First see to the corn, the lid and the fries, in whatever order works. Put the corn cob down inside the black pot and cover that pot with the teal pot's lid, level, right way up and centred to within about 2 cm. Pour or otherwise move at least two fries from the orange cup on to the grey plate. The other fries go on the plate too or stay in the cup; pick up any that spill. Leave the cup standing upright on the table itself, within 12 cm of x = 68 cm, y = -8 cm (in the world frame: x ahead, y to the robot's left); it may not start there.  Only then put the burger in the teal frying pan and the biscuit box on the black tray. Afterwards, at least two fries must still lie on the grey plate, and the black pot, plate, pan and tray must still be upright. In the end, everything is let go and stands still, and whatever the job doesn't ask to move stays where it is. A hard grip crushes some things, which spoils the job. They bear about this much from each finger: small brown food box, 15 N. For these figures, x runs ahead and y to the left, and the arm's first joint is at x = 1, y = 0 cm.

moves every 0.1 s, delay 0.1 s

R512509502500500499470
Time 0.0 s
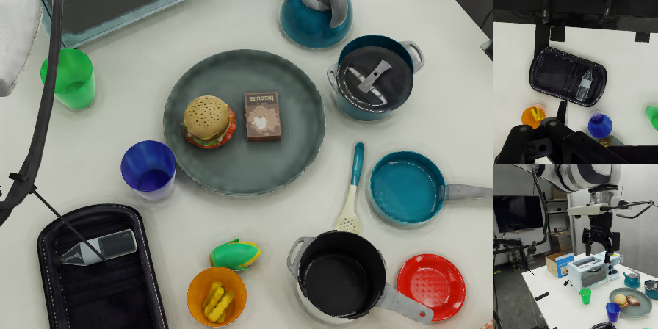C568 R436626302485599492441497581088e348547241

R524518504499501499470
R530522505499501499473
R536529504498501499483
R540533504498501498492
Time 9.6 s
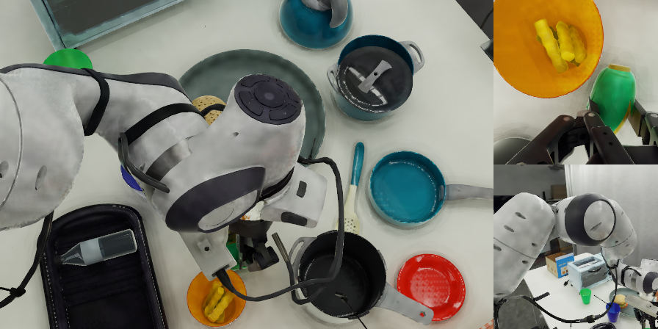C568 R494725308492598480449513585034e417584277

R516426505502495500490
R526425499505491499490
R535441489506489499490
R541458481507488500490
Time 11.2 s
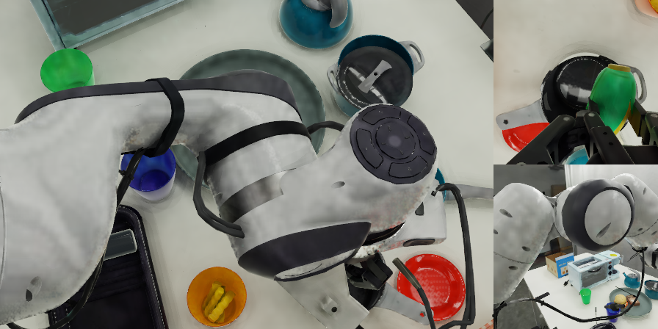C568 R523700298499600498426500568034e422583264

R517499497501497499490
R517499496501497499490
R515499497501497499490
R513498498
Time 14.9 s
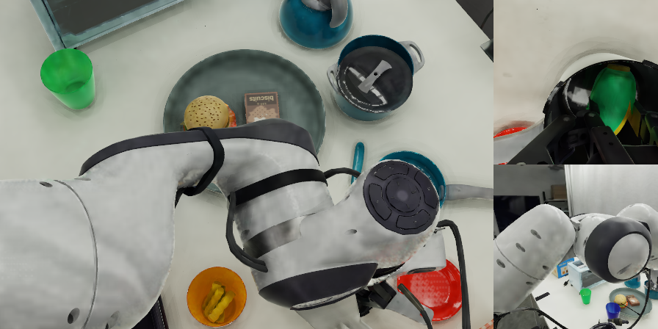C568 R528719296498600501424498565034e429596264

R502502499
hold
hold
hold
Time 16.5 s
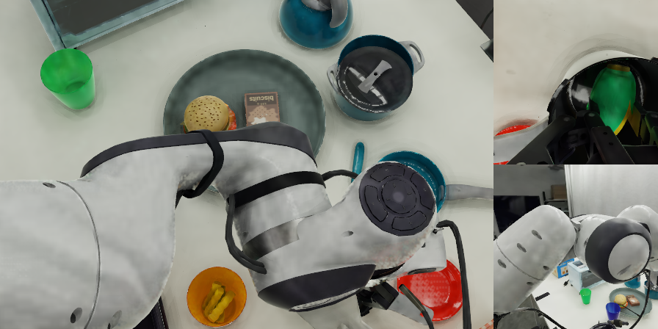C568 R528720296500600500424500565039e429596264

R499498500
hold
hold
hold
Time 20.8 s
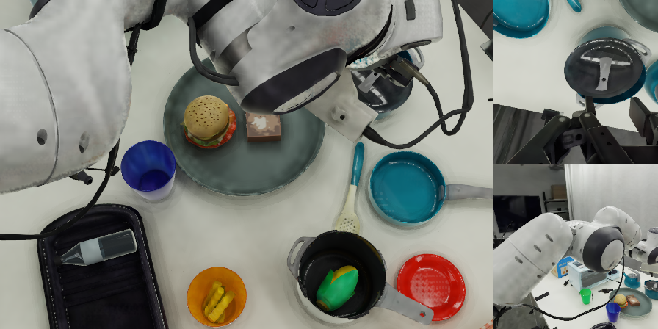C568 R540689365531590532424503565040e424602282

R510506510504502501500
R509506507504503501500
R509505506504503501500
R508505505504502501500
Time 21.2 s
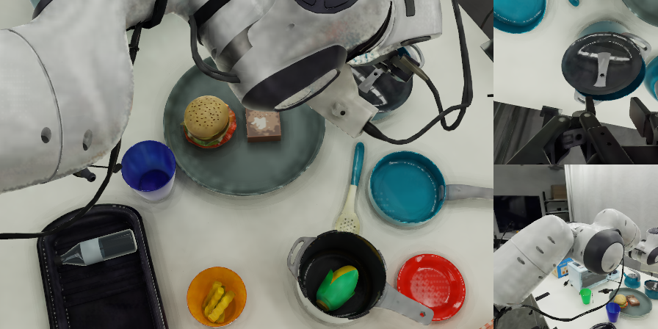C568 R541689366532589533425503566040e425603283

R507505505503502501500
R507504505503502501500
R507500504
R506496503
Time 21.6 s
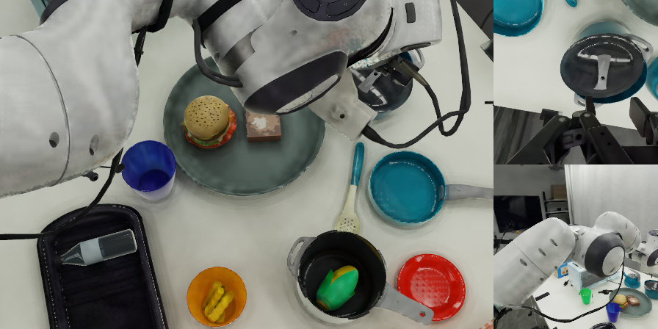C568 R542692367532589534426501567040e425606283

R504494502
R501495500
R499498498
R498500497
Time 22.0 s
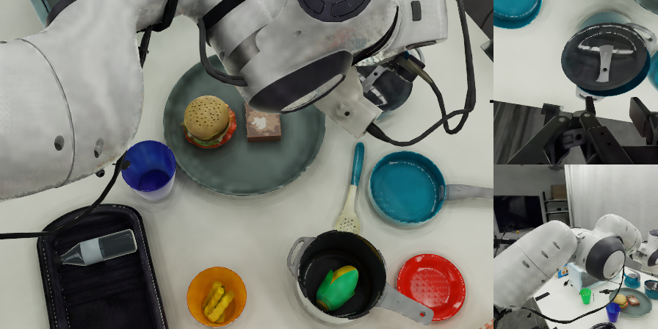C568 R544690368533588535426501567040e426607283

R497501497
R497501497
R497501498
R497500499
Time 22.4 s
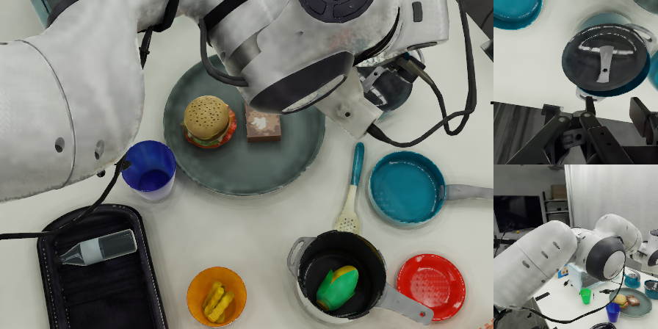C568 R543690368532588535426500568040e426607283

R498500499
R498499499
R499499499
R499499499
R499499499
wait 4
R500512500
R500522501
R501526501
R503529503
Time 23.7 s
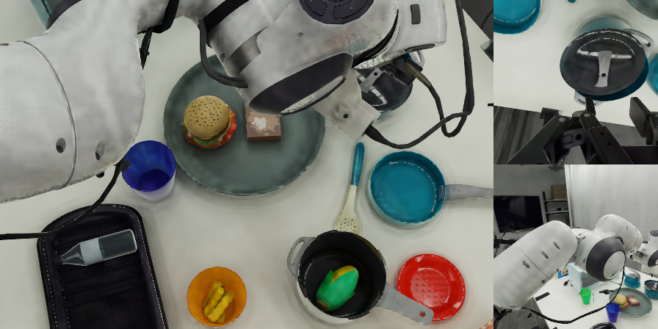C568 R542693368531589534426499567040e426608283

R506527505
R509523507
R511518508501499497500
R511515509502499496500
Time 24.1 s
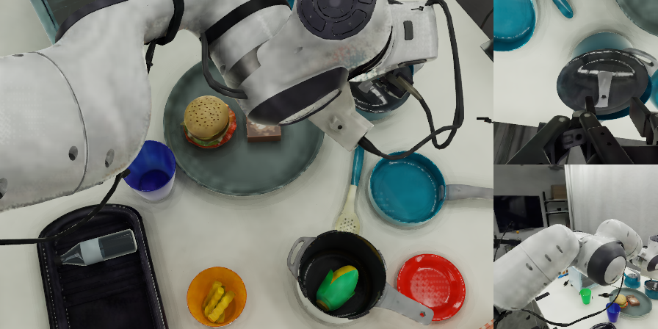C568 R541700367529590533426499568040e427611284

R511514510502499496500
R511513510501499496500
R511513510501499496500
R511513510501499496500
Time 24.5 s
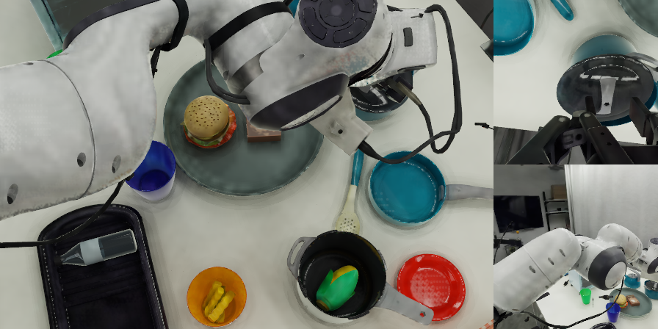C568 R542703367529590534427498568040e427615284

R510512509501499496500
R509509508501499496500
R508507507501499496500
R508505507501499496500
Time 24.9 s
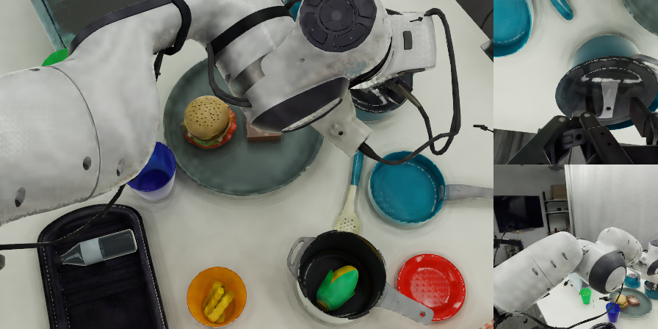C568 R542705368529590534427498568040e427617285

R508504507501499496500
R508504507501499496500
R508503506500499496500
R507502505500499497500
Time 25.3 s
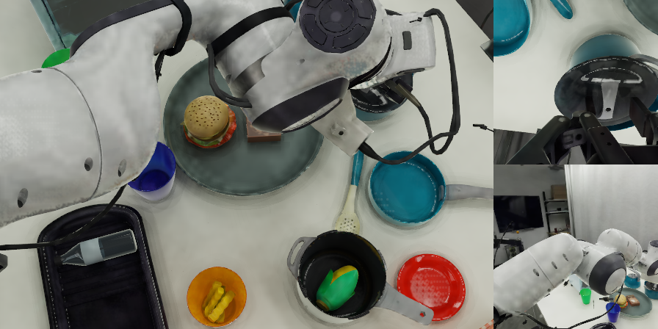C568 R543706369530589534426499567040e427619285

R506500502
R505498500500500498460
R503498499500500499460
R501498498500500499462
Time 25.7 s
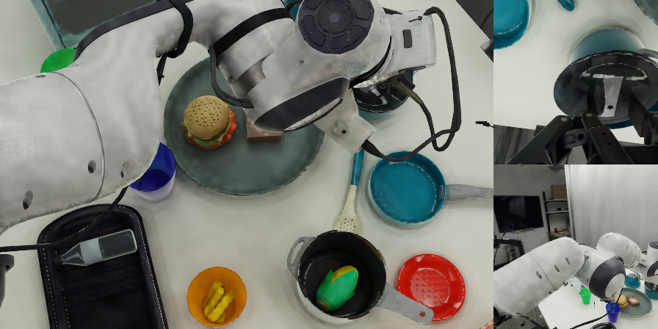C568 R545706370532588535426500567028e427622286

R499499498499500500472
R498500499499500500481
R498500499499500501488
R498500499500500501489
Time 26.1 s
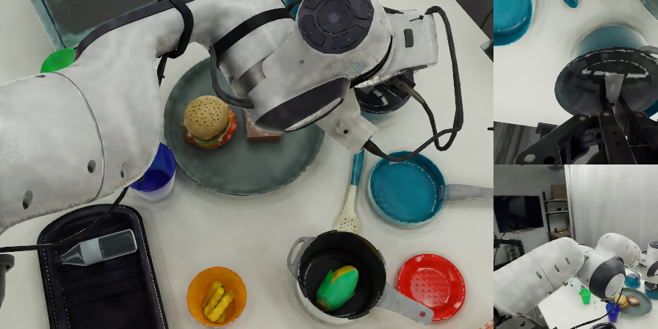C568 R545705370532588535426501567011e427622286

R498500498500500501489
R498500498
R498500498
R498500498
R498500498
R498500498
R498500498
R498500498
R498500498
R498500499
R498500499
hold
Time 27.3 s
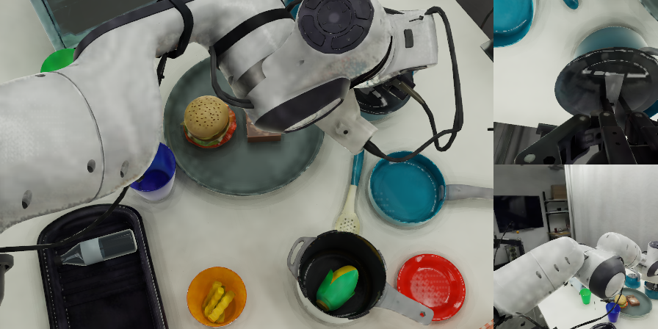C568 R545705369532588535426501567011e427621286

hold
hold
hold
hold
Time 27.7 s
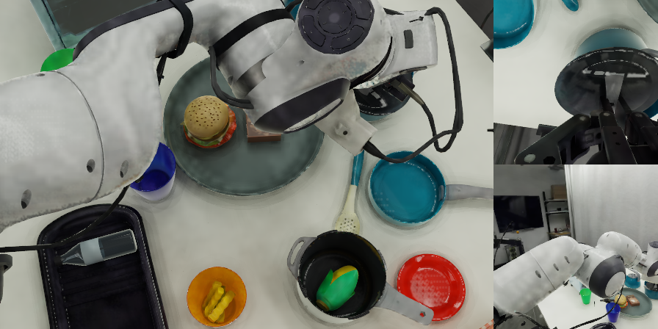C568 R545705369532588534426501567011e427621285

hold
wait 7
R499489490500501500490
R497477479
R494475466500503500490
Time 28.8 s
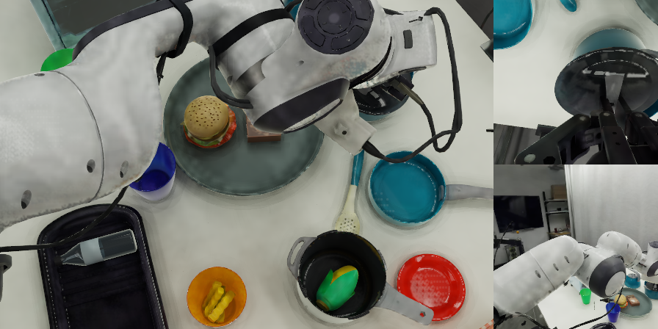C568 R544705368531588535426500567011e427617284

R492474455500503500490
R488478449499503500490
R487485460
R485488460499502500490
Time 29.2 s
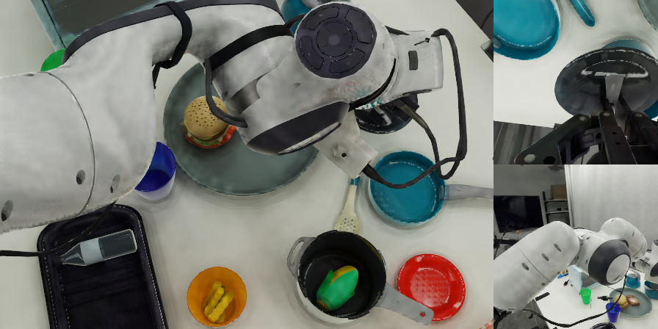C568 R544700356532589533428500570011e427605279

R485489460500502500490
R486489455500503499490
R490489463
R490488461
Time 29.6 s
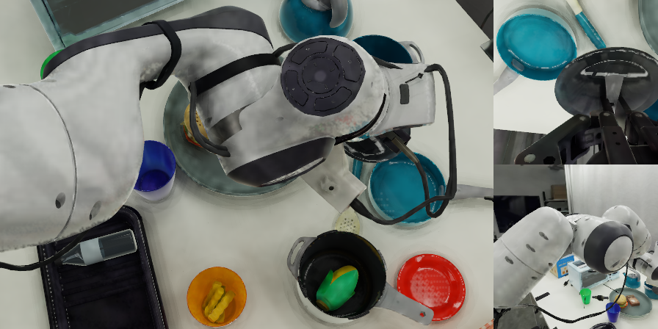C568 R540699345533589532430500572011e426595273

R490488460501502499490
R490488456501503499490
R494488464501503498490
R494488463500503498490
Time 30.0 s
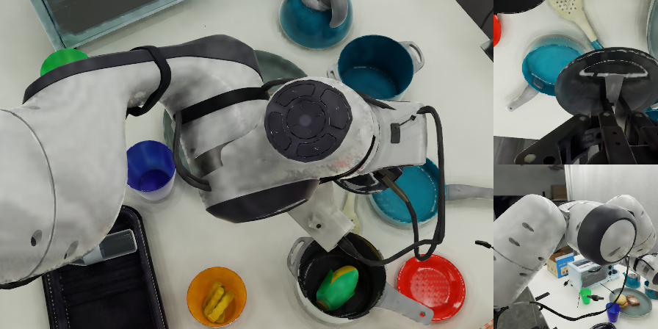C568 R536698333533589531432499573011e424588267

R494488462501503498490
R493488457501503498490
R496489466501502498490
R497489463501503498490
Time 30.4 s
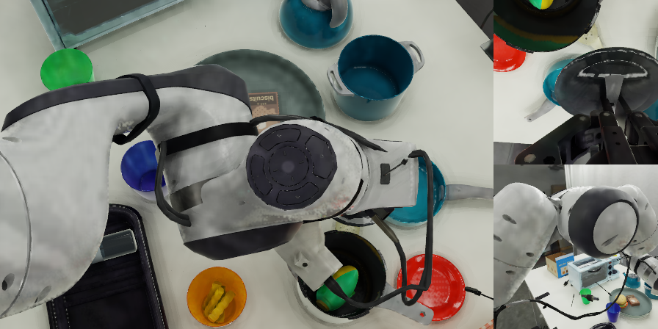C568 R533697322533589530434499575011e422582262

R497489462501503498490
R496489457501503498490
R498489466501503497490
R499490464500503497490
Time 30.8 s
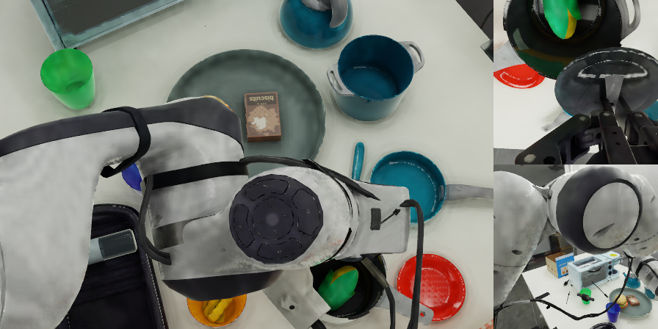C568 R530697310534589530435499576011e420578256

R499491465501503497490
R499492466501503497490
R502492471501503497490
R504496478501502497490
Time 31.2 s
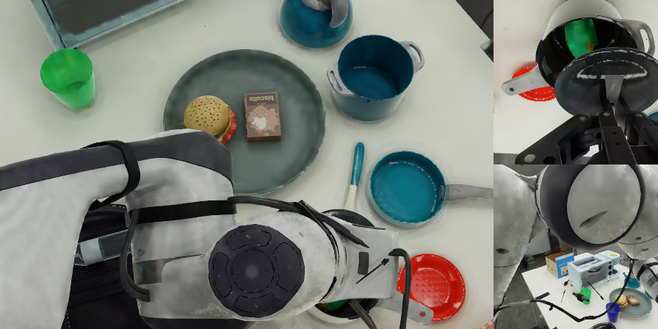C568 R527698300535589529437499578011e418575251

R506500486501502497490
R507499494501501497490
R509501498501501497490
R512502500501501497490
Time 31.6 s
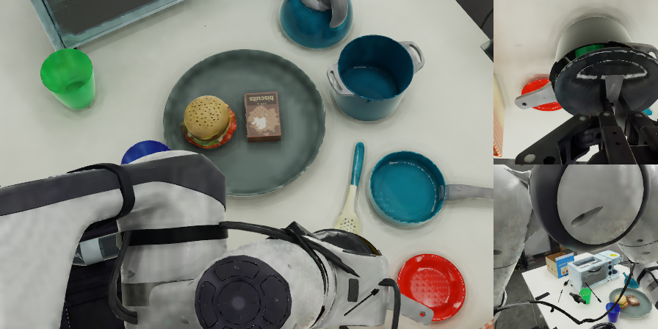C568 R525700297535589528437499578011e418574249

R513504500501501497490
R515502500501502497490
R516504501501502497490
R517505501501502497490
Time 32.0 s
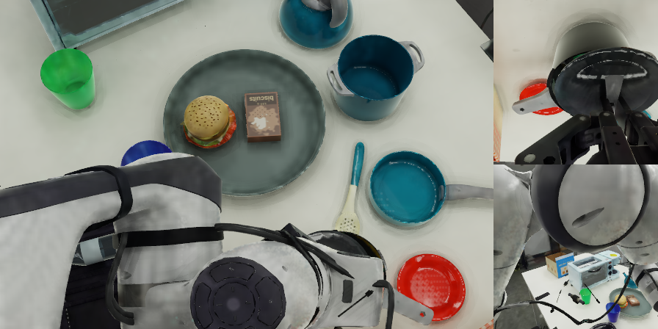C568 R524701297534590528437499578011e418575249

R517507501501502497490
R518507501501501497490
R518505501501501496490
R519502501501501496490
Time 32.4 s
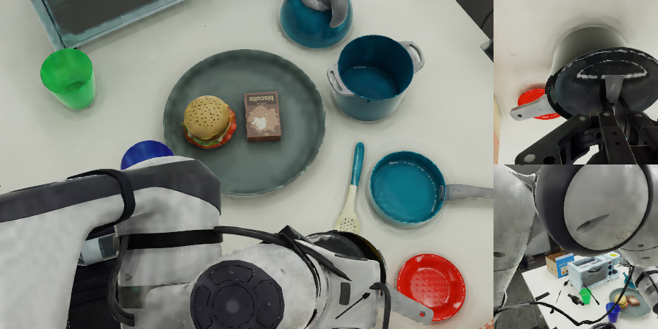C568 R524704297534590528437499578011e419576249

R519499501501501496490
R519498501501501497490
R519497501501502497490
R519497501501502497490
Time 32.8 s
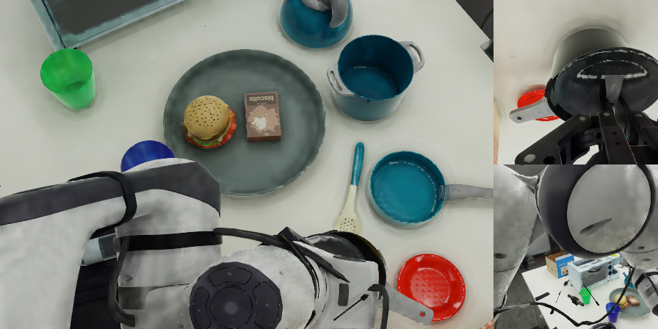C568 R524704297535589528438499578011e420577249

R518498501501501497490
R514500501
R509502501
R504502500
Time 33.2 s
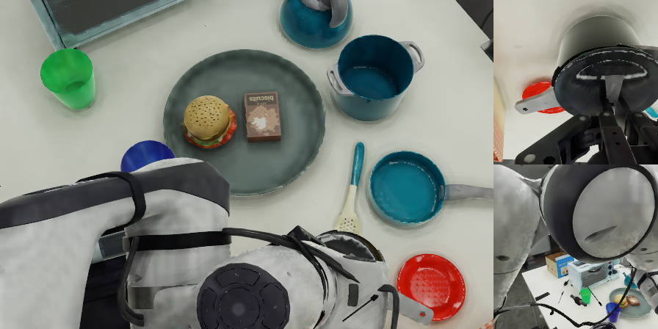C568 R528703297537588529438500579011e421578249

hold
hold
R499498500
R498498500
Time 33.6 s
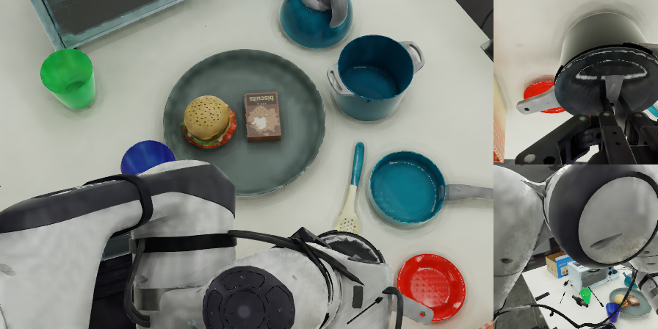C568 R529704297537588529438500579011e421579249

R498498500
R498499500
R498498500
R498498499
R499498499
R499498499
R499498499
R498498499
R498498499
R498499499
R498500499
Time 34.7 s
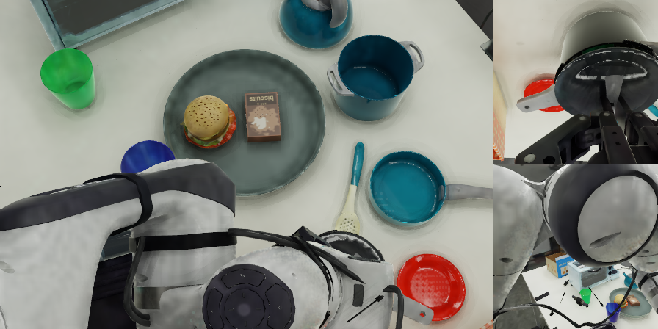C568 R529703297538588529438501579011e421579249

R497501500
R497501500
R497501500500500501525
R498501499500501501525
R498500499500501501524
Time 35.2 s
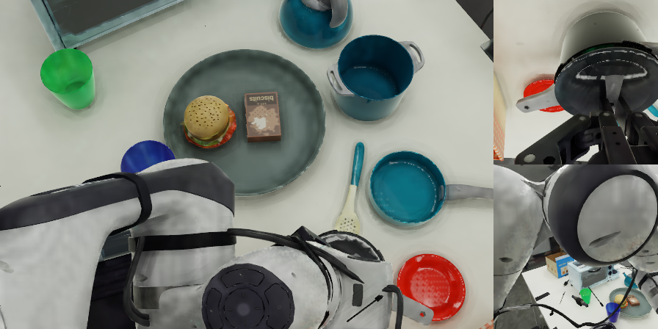C568 R529704297537588529438501579020e421578249

R499500500500501500515
R499500500500501500507
hold
hold
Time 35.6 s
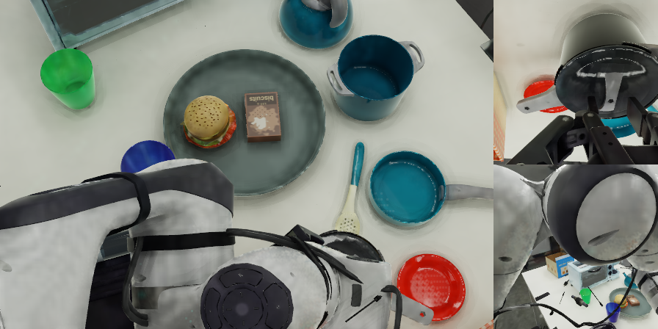C568 R529704297537588528438501579036e421578249

hold
hold
hold
hold
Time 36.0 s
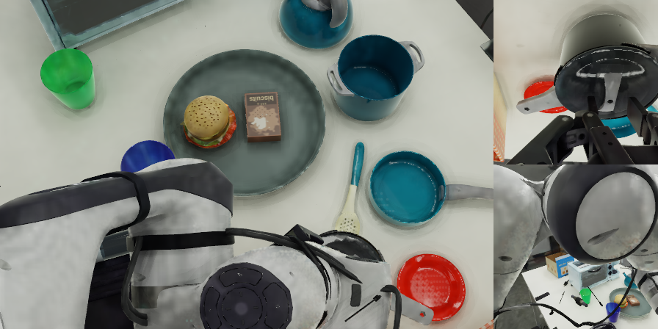C568 R529704297537588528439501579036e421578249

hold
R499484500500500501540
R498468499500500502540
R495462498501503509540
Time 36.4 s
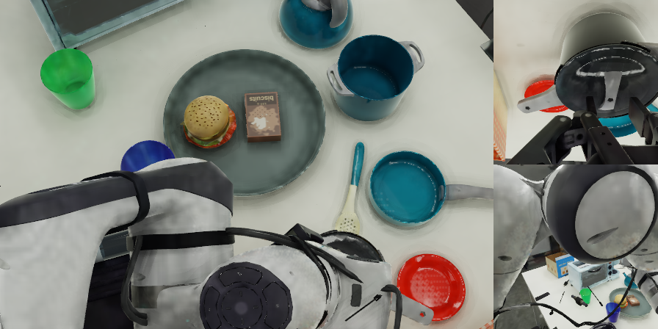C568 R529701297538588528439501579048e419576250

R490462497501506517540
R486467495501509522531
R486472495500510524522
R483480495500511524513
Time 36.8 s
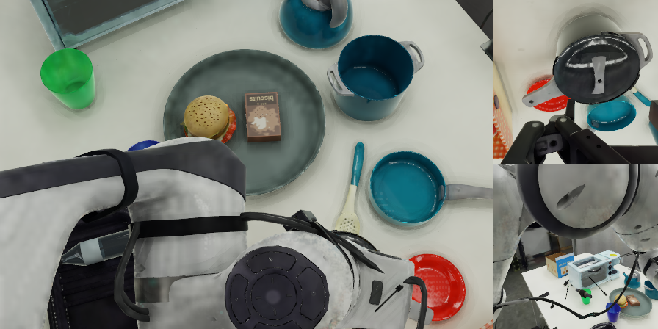C568 R525690295524593527447489584084e414571250

R480486495499511525500
R478493495499511525500
R478497494498511525500
R478500494497511524500
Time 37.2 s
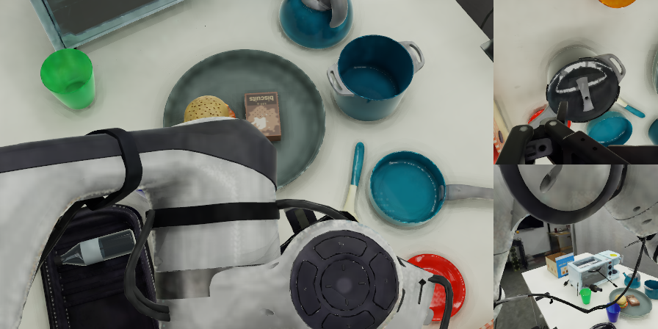C568 R517686293503597525462479590088e412569251

R478503494497511524500
R479506495496511524500
R481510496495511524500
R482514496495511524500
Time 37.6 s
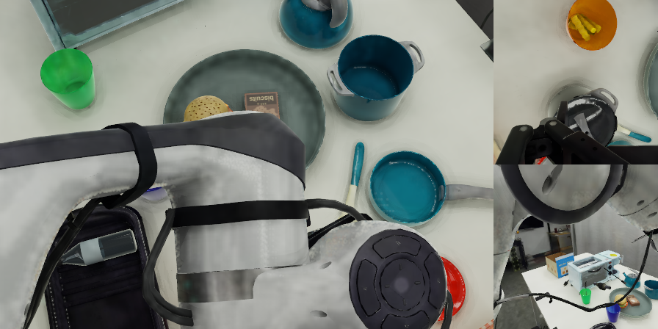C568 R507686291483596522479475594088e413570251

R484517496494511524500
R485519496493511524500
R486520496493510524500
R487522497492510524500
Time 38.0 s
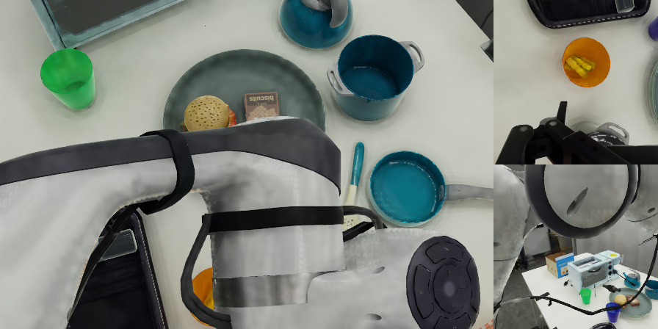C568 R499689289464591519496478597088e418575252

R488523497491510524500
R490525498491509523500
R494524499492508520500
R497522499493507517500
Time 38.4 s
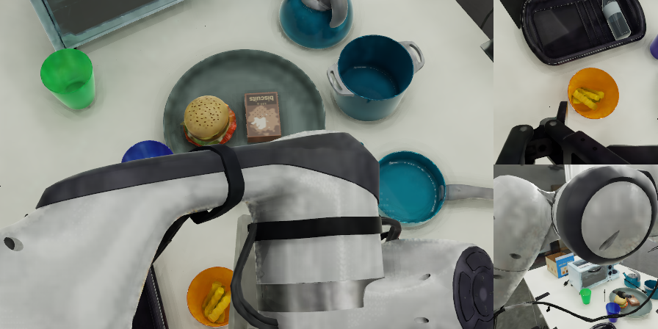C568 R493694288446583516510487599088e424584254

R500520500494505514500
R502517500496504512500
R503515501496503511500
R503514500497503510500
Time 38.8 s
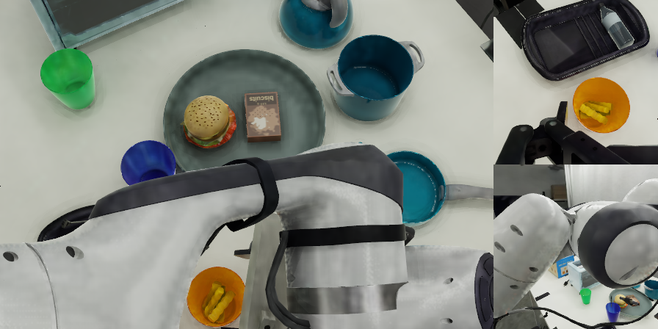C568 R491698288437577514516494599088e429592255

R502514500497503509500
R502514500497503509500
R503512500498502507500
R504509500499502505500
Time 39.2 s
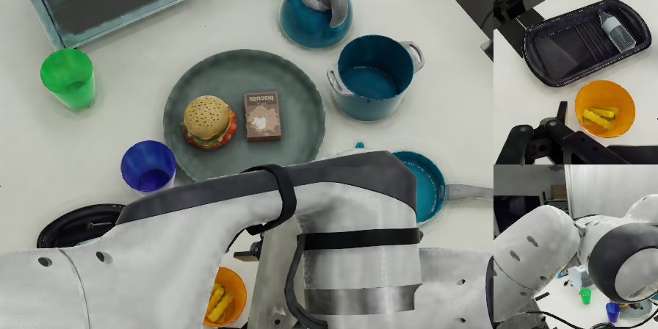C568 R490700288433573513518499598088e432598256

R504507500500501503500
R504505499
R503504499
R502504499501500503500
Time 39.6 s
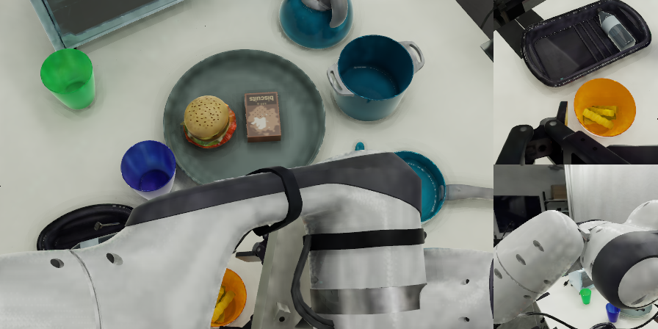C568 R490700288432572513519500598088e433601256

R503505499
R504504500
R504502500
R503499500
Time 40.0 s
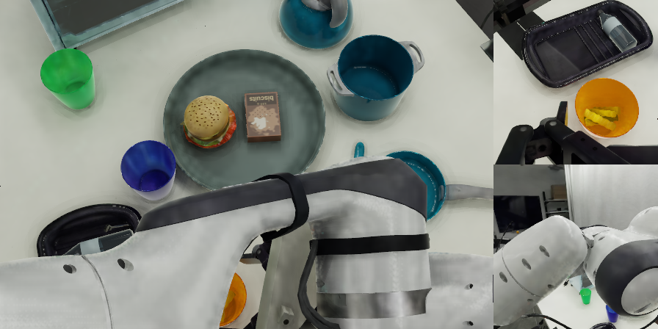C568 R490702288430570513519500598088e434604256

R502497500
R501497500
R500498499
hold
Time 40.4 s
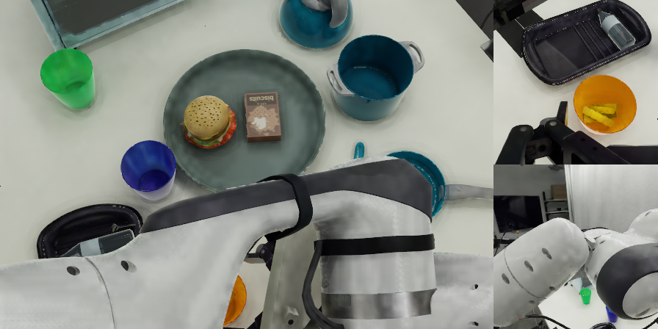C568 R491702288431571514519500598088e434605256

R498500499
R498500499
R498500500
R498500500
R497500500
R492510502
R486520503
R488519503
R488523504
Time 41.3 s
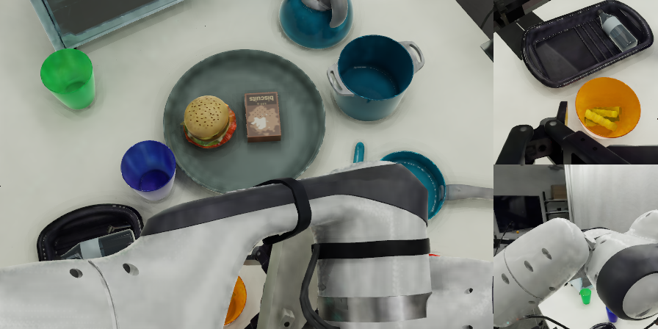C568 R489705288429569514519500598088e434605256

R490522504
R491521504501500497500
R493517504501499497500
R494514503501499497500
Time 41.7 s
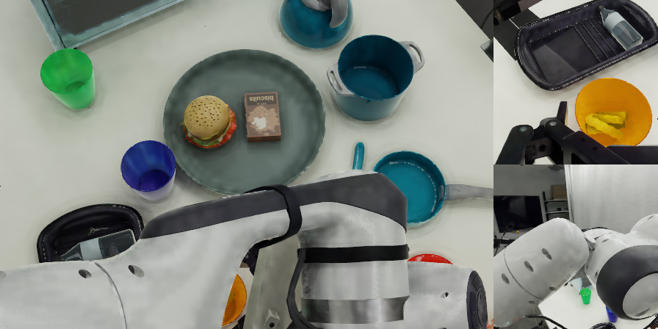C568 R485711289429569514520501598088e434605256

R496512503501499497500
R497511503501499496500
R497510503501499496500
R497510503501498497500
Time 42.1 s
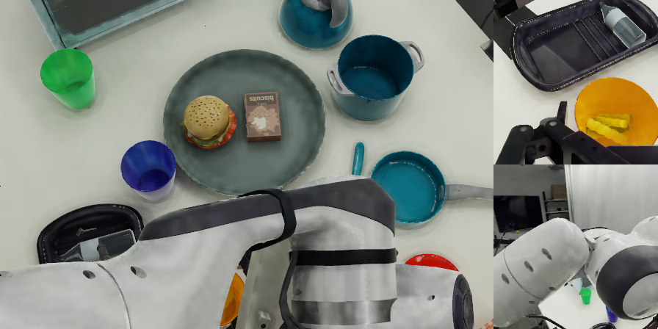C568 R484714289429569515521500598088e434605256

R496509503501498497500
R498508503500498497500
R500507503500499496500
R501505502500499496500
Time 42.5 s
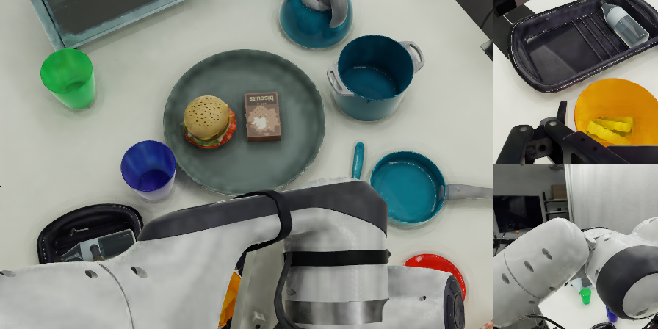C568 R482716289428568515520500598088e434605256

R502503502500499496500
R502502501500499497500
R502501501500499497500
R501501501500499497500
